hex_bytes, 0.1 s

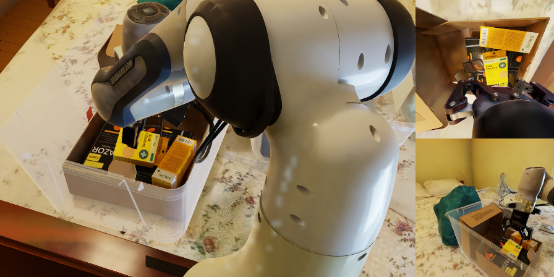R -148 775 703, -15 98 13, -30 8 -95, 88. Camera 936, 0 75 66, 100 0 0

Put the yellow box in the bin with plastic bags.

80782080B7E680C79800C
